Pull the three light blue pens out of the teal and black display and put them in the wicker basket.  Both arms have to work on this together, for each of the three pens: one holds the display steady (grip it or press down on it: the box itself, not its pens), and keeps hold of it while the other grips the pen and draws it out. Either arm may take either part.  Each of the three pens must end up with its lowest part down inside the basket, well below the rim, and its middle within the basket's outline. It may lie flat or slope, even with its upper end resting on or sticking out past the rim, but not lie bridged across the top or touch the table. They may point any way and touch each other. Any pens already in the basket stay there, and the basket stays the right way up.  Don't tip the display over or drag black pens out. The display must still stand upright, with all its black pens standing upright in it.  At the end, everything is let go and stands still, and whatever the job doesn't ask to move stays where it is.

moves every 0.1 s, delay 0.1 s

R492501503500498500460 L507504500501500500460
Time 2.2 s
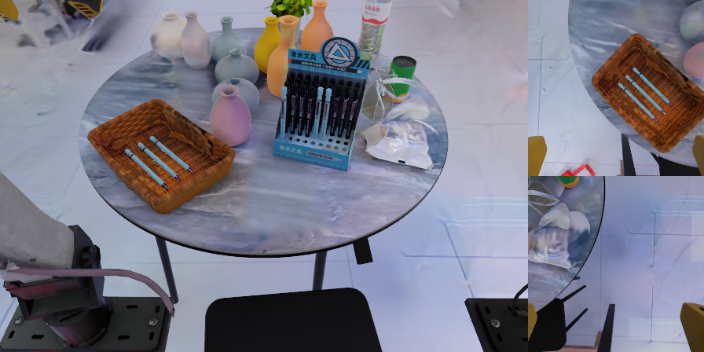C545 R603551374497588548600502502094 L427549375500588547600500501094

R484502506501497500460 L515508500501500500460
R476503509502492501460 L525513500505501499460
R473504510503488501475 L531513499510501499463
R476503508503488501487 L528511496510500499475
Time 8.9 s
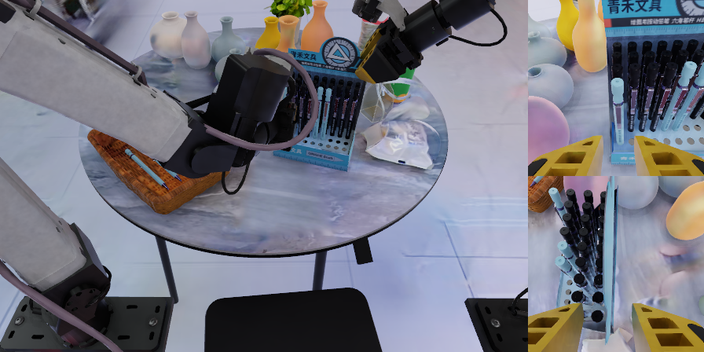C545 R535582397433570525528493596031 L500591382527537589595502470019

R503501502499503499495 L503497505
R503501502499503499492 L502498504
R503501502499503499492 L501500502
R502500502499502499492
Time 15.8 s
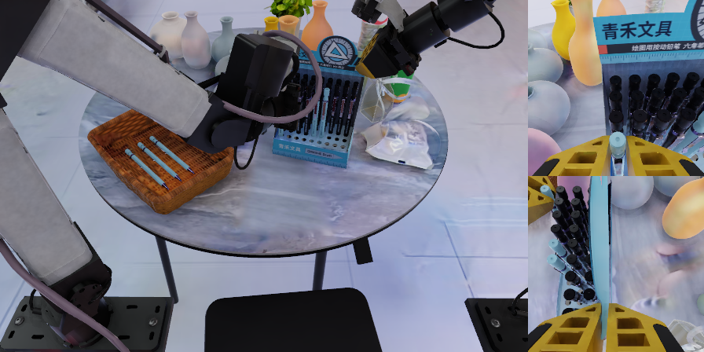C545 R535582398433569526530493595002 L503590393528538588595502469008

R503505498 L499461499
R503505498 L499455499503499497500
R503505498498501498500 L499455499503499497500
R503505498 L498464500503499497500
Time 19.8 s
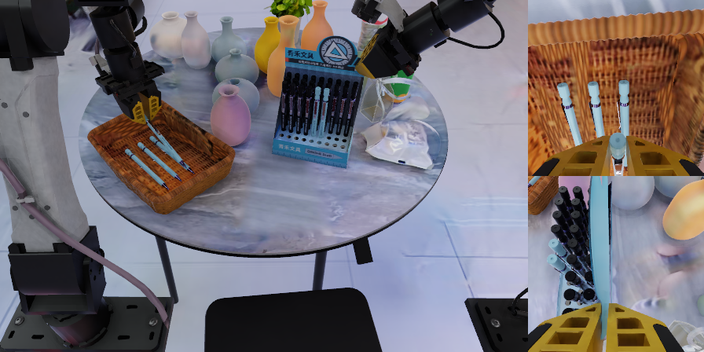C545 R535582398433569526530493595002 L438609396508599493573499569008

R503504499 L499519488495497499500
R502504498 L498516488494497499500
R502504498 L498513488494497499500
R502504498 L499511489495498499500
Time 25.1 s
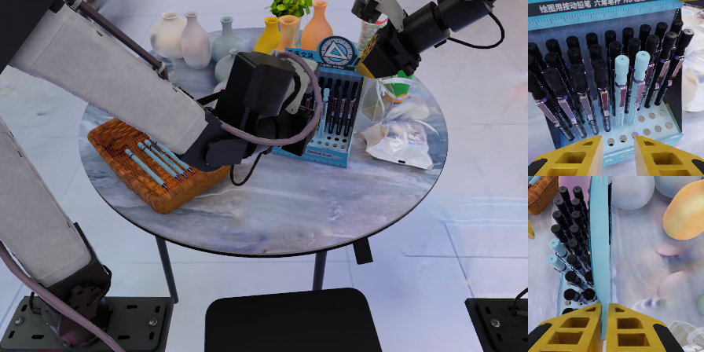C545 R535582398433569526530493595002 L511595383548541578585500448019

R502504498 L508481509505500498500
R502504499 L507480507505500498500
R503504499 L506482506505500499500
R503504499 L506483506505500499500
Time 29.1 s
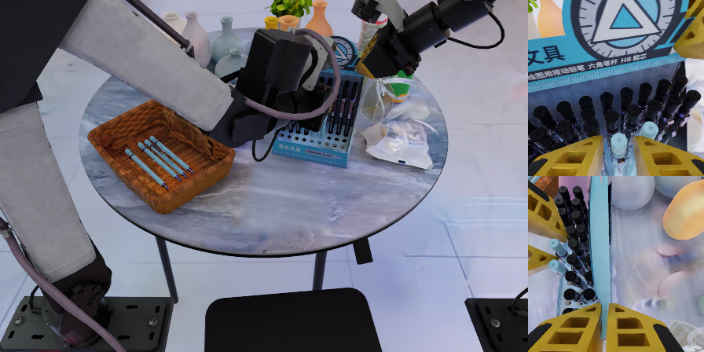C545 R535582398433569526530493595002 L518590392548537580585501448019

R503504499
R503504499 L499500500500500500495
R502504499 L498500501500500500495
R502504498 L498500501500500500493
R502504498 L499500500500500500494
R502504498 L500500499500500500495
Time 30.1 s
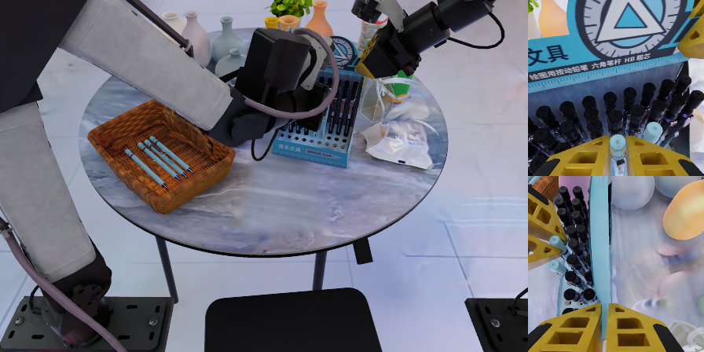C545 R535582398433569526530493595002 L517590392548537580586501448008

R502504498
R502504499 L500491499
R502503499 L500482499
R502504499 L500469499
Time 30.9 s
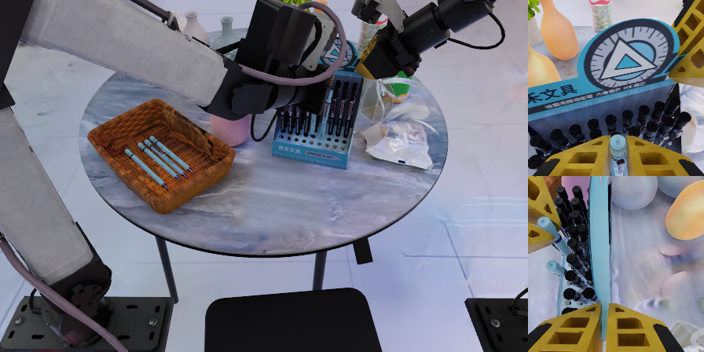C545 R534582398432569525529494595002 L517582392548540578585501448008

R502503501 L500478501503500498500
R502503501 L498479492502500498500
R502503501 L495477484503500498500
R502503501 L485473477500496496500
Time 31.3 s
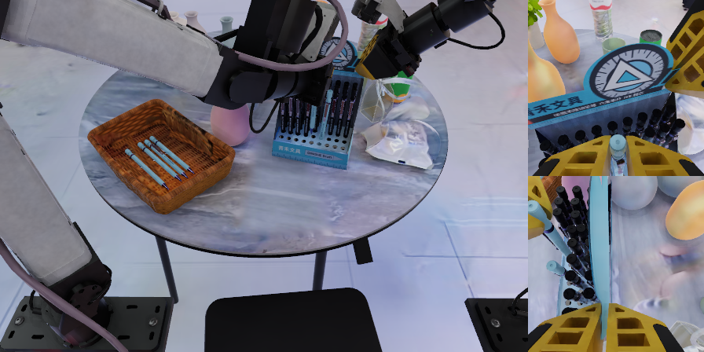C545 R534582398432569525529494595002 L517578391548541578585501447008

R502503501 L475477471496493497500
R503503501 L475486477495492497500
R503503501 L469495488491488496500
R502503501 L462506496486485497500
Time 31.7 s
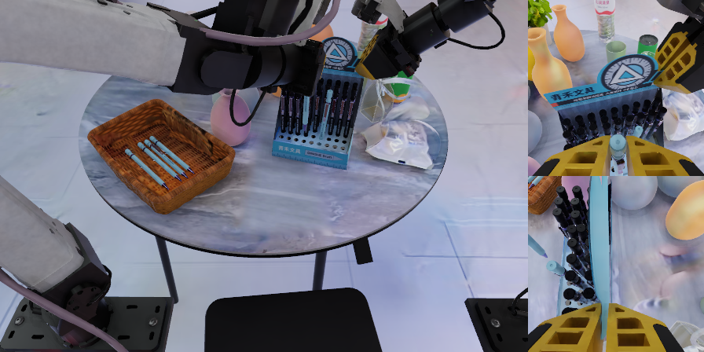C545 R534582398432569525529494595002 L510571383545544578587498451008

R502503501 L457508502483482496500
R502503501 L455498508485481492500
R503503501 L458491510486481490500
R503503501 L462490508486482490500
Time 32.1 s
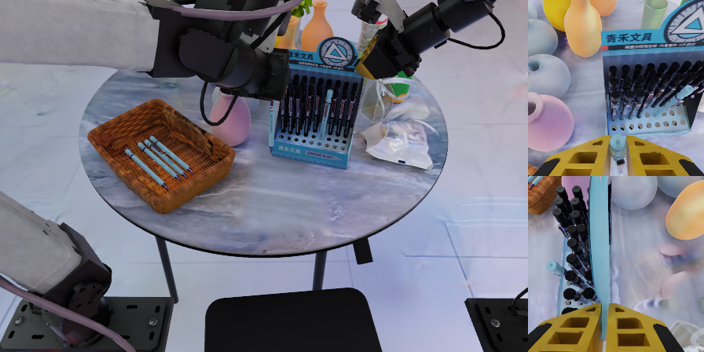C545 R534582398432569525529494595002 L496577382530561573594493467008

R502503501 L464492507485483490500
R502503501 L465494506485484491500
R502503501 L465495506485484491500
R503503501 L466497507485485491500
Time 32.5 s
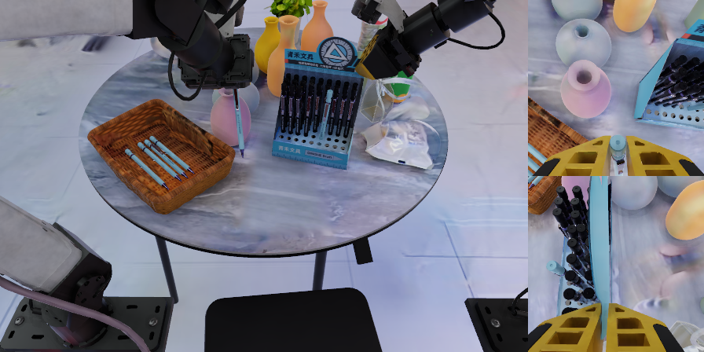C545 R534582398432569525529494595002 L479578384517575564598484492008

R503503501 L466500507485485492500
R502503501 L466505507483485493500
R502503501 L467506507483485494500
R502503501 L467505508483485494500
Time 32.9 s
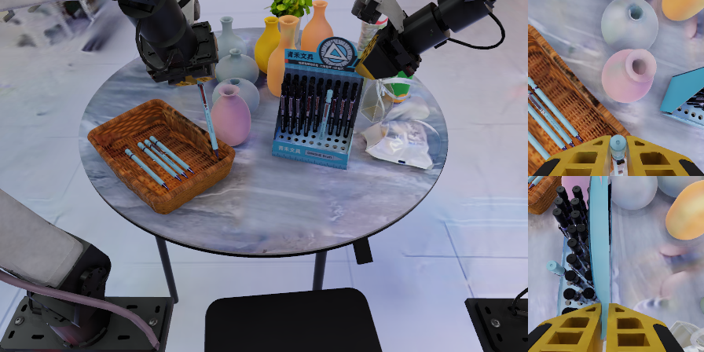C545 R534582398432569525529494595002 L467579385511585552598481511008

R503503501 L466504508484486494500
R503503501 L466505508484486494500
R502503501 L466507508484486494500
R502503501 L466509508484486495500
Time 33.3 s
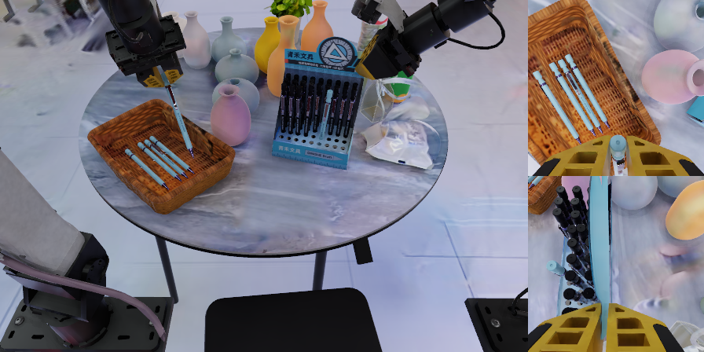C545 R534582398432569525529494595002 L452582386505595532592483535008

R502503501 L467514508484486495500
R503503501 L468517508484486496500
R503503501 L471523506483486496500
R502503501 L474528506483485496500
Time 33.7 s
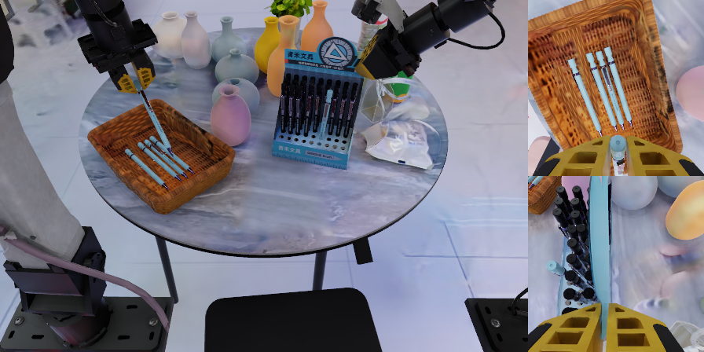C545 R534582398432569525529494595002 L439587388505599513585489552008

R502503501 L480534505483485497500
R502503501 L484538503483484497500
R503503501 L491527502489488498500
R502503501 L495524501493491498500
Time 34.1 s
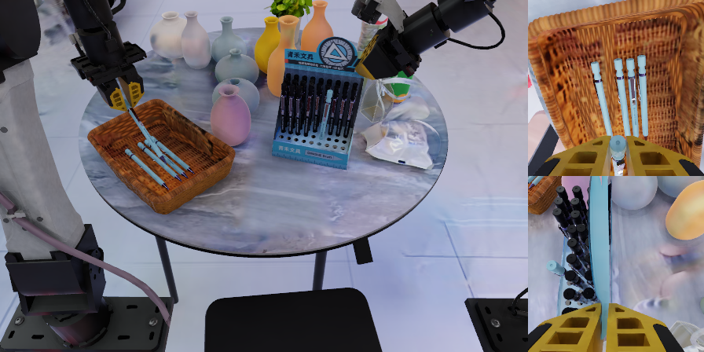C545 R534582398432569525529494595002 L434597389506600497577497564008

R502503501 L499522501496493499500
R502503501 L499526499495494499500
R503503501 L499529497494495499500
R503503501 L499528494493495499500
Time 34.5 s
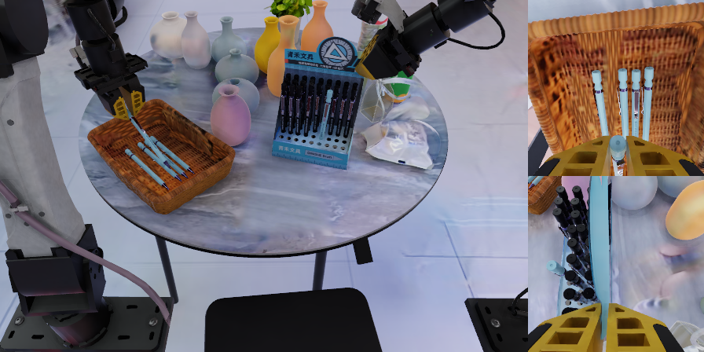C545 R534582398432569525529494595002 L433603390507600494574499568008

R502503501 L499521494495496499500
R502503501 L499519494496497499500
R502503501 L500518494496497499500
R503503501 L500519493496498499500
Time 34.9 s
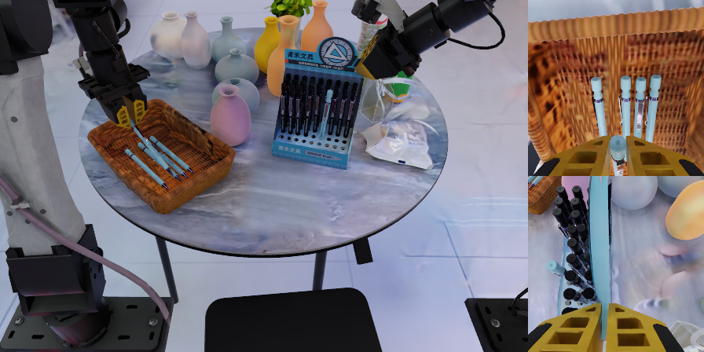C545 R534582398432569525529494595002 L433607390507599492572500569008

R503503501 L500520493496498499500
R502503501 L500519493496498499500
R502503501 L500518493497498499500
R502503501 L500516493497498499500
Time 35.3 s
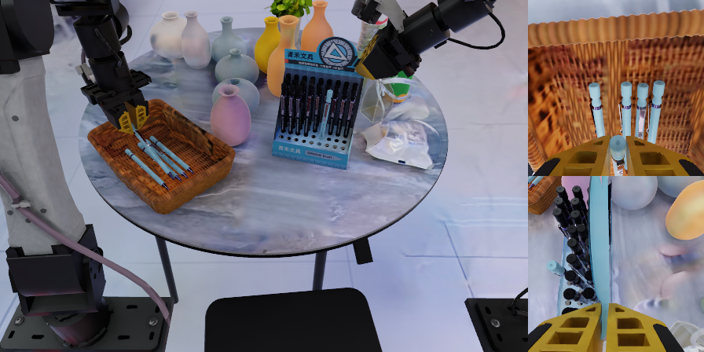C545 R534582398432569525529494595002 L433610390508599492572500569008

R503503501 L500513493496498499500
R503503501 L499510494497498499500
R502503501 L499510494497498499500
R502503501 L499509494497498500500
R502503501 L500509494497498500500
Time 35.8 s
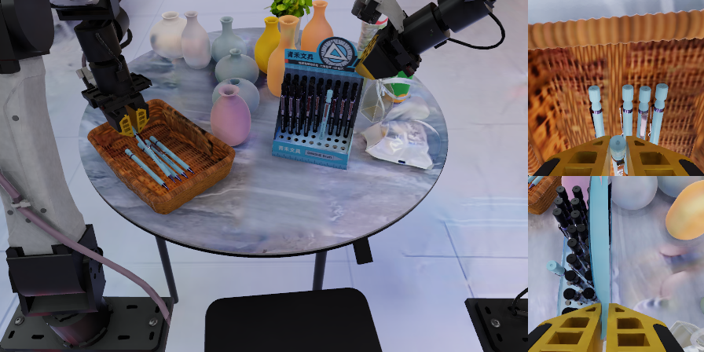C545 R534582398432569525529494595002 L433611390508599492572500570008

R503503501 L500508495497498500500
R503503501 L500506497
R502503501 L500503499
R502503501
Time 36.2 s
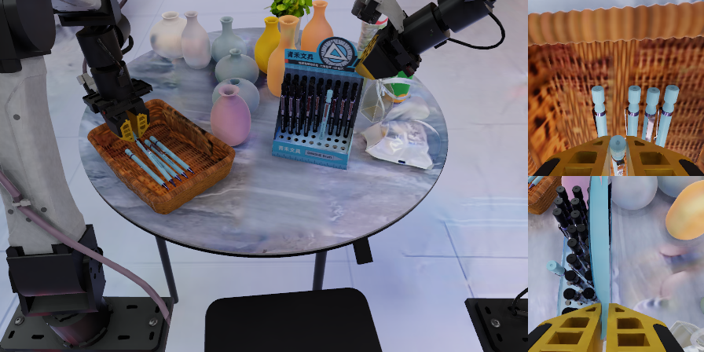C545 R534582398432569525529494595002 L433613389508599489571502571008

R502503501
R502503501
R502503501 L500497500500500500514
R503503501 L500494500500501500511
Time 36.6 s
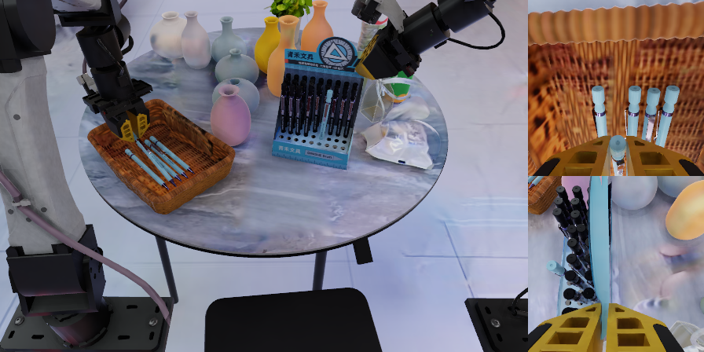C545 R534582398432569525529494595002 L433613389508599489571502571010

R503503501 L500484500500501500505
R502503501 L500473502
R502503501 L503455505509505501500
R503503501 L507442509517508503500
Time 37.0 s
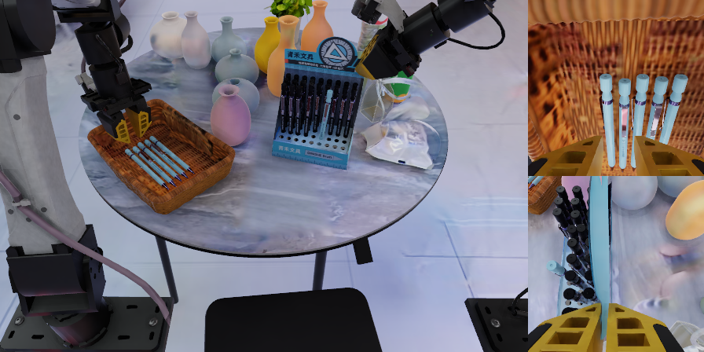C545 R534582398432569525529494595002 L433610387509599486570504571019

R503503501 L517437505522513504500
R502503501 L525438503525516505500
R502503501 L533454498525517507500
R502503501 L536469492522517508500
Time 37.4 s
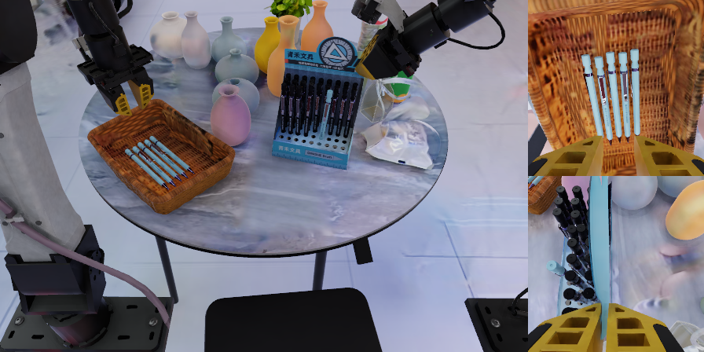C545 R534582398432569525529494595002 L439595388507600506577491563019

R503503501 L524482491514512507500
R503503501 L524486491514510507500
R502503501 L528489492518510507500
R502503501 L523488492515508506500
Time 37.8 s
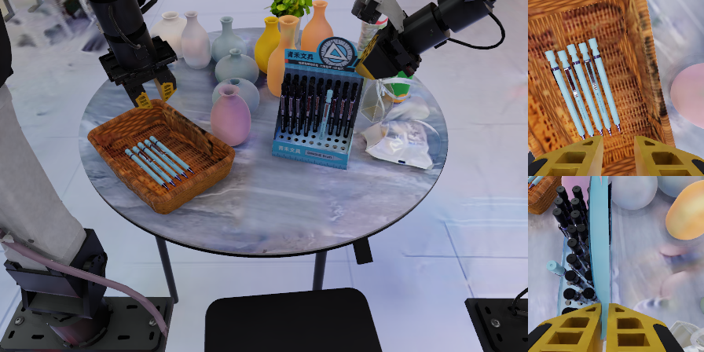C545 R534582398432569525529494595002 L450592387504597523586485549019

R502503501 L524487491516508506500
R503503501 L527489493518509507500
R503503501 L522490492515507506500
R502503501 L522489492516507506500
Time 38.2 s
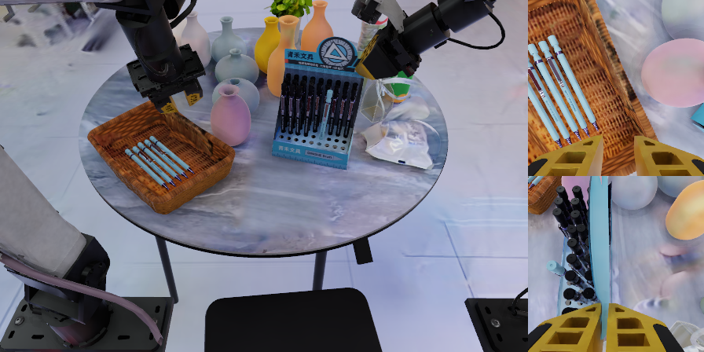C545 R534582398432569525529494595002 L461591384505593537592481535019

R502503501 L526489494519508507500
R502503501 L521489493516506506500
R503503501 L521488493517506506500
R502503501 L525488495520507506500
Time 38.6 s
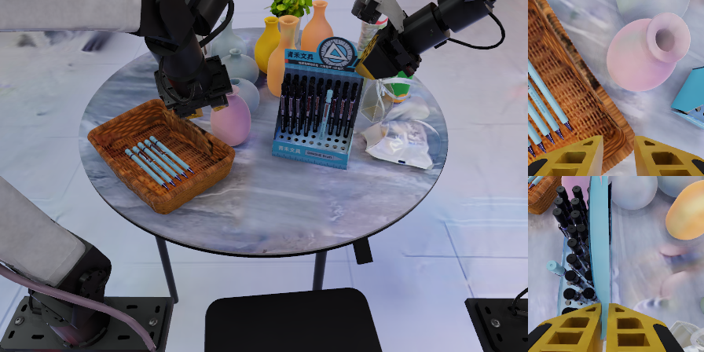C545 R534582398432569525529494595002 L471592382506586550596480522019

R502503501 L520488495516506506500
R502503501 L520489494517506507500
R503503501 L525487495520507506500
R503503501 L520488494517506506500
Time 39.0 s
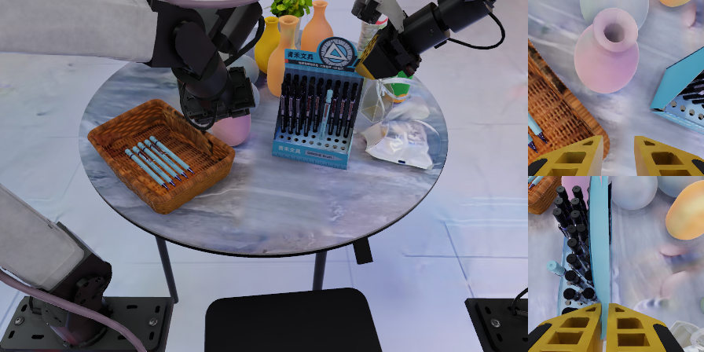C545 R534582398432569525529494595002 L482592381509578562598481509019

R503503501 L519488494517506507500
R502503501 L525486495520508507500
R502503501 L520488495517507507500
R502503501 L520492494517507509500
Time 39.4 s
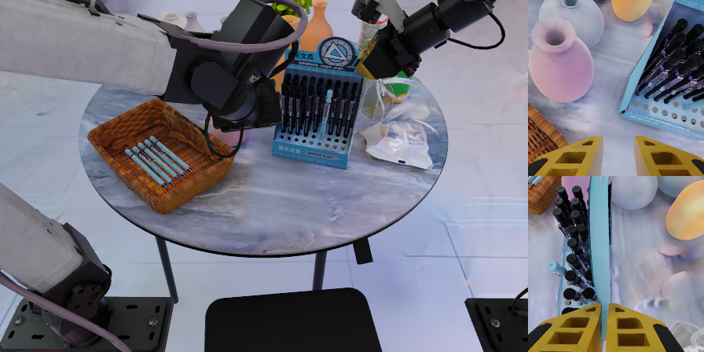C545 R534582398432569525529494595002 L493590378515566574598481496019

R502503501 L525494494519508510500
R503503501 L520496494515507509500
R503503501 L520497494516507511500
R502503501 L526495495519508510500
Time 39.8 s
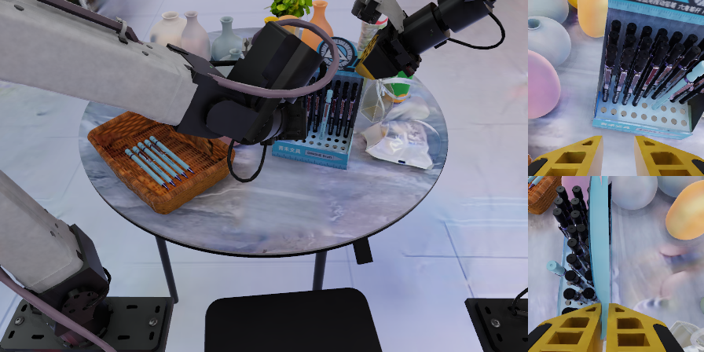C545 R534582398432569525529494595002 L502589376521554582598486484019

R502503501 L521496495516506510500
R502503501 L516500500512504512500
R503503501 L516497506511503509500
R503503501 L520496507510503507500
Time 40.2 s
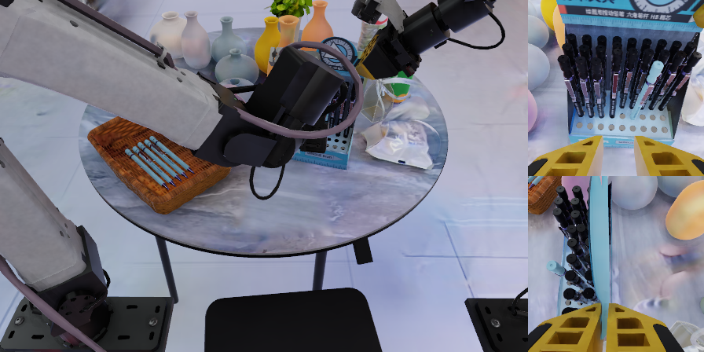C545 R534582398432569525529494595002 L511590376526543586597493475019

R503503501 L520493506509503506500
R502503501 L518489505508502505500
R502503501 L515484508507501502500
R502503501 L512483509506501501500
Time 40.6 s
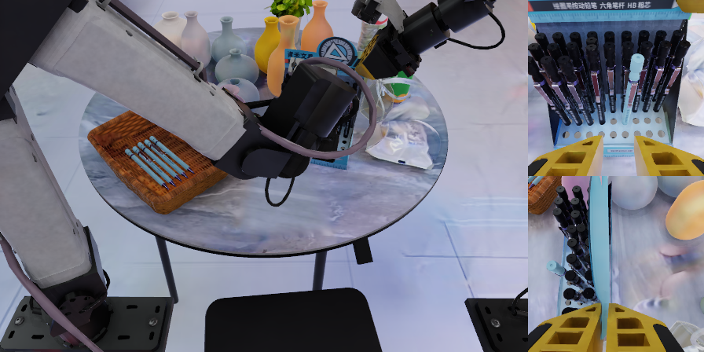C545 R534582398432569525529494596002 L516593378526540588596500471019

R502503501 L510484511505500500500
R503503501 L510485511504500500500
R503503501 L509485512504500500500
R502503501 L508485512504500499500
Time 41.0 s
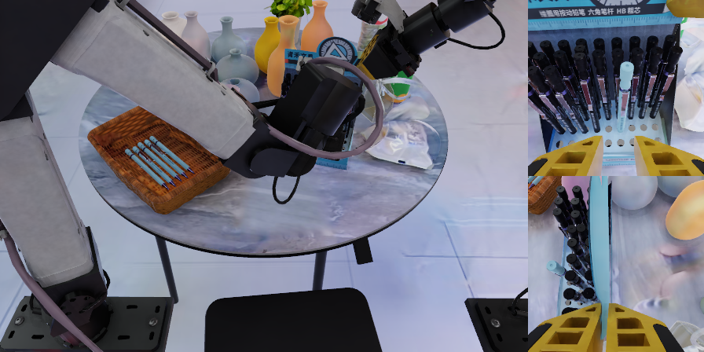C545 R534582398432569525529494596002 L517593380526539588596501471019

R502503501 L508485510504501499500
R502503501 L508485507503501499500
R503503501 L508485505503501499500
R503503501 L508484504503501499500
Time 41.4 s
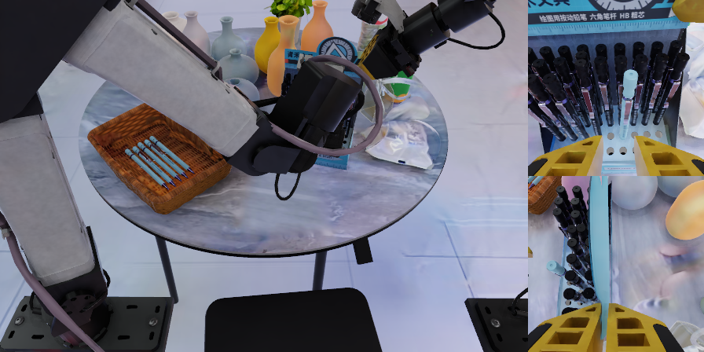C545 R534582398432569525529494596002 L518593381526539589596502471019

R502503501 L507485504
R502503501 L507485504
R502503501 L505489503
R502503501 L502494501
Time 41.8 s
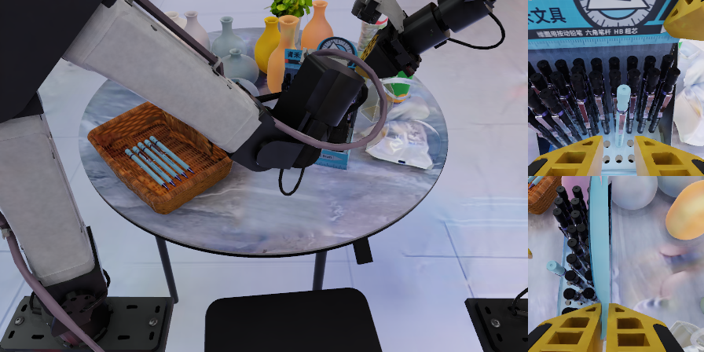C545 R534582398432569525529494596002 L519591382527537589596501471019

R502503501 L501497501
R503503501 L500497500
R503503501 L500498500
R503503501
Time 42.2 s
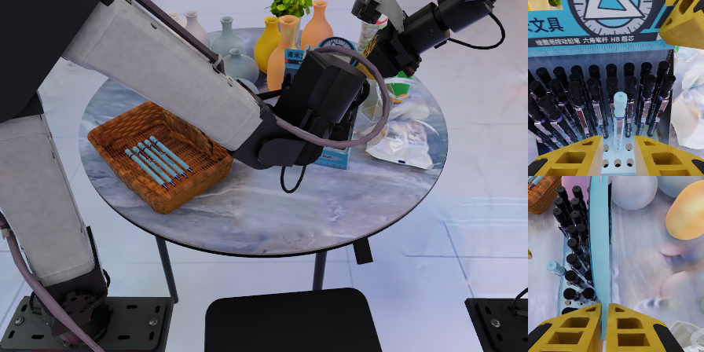C545 R534582398432569525529494596002 L520590382527536589595502470019

R502503501
R502503501 L502499505
R502503501 L504499510
R502503501 L504500511
R502503501 L504505509
R503503501 L504506508
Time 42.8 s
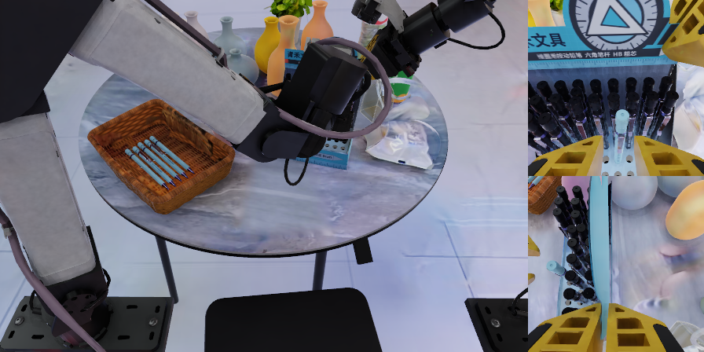C545 R534582398432569525529494596002 L520589386526535590596501471019

R503503501 L505505508
R503503501 L505504508
R502503501 L505503508
R502503501 L504504507
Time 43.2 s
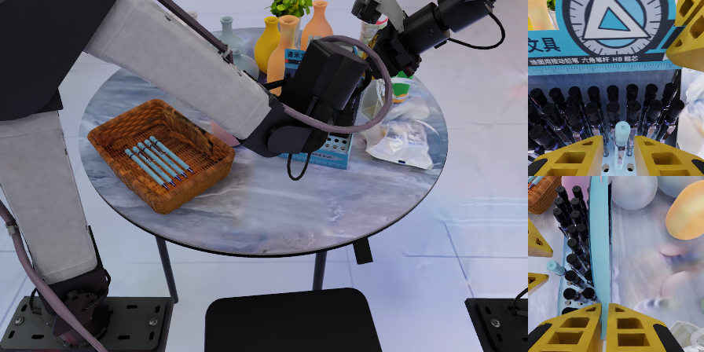C545 R534582398432569525529494596002 L521589388526536590596502471019

R502503501 L504504505
R502503501 L503504502
R502503501 L502503501
R502503501 L502503501
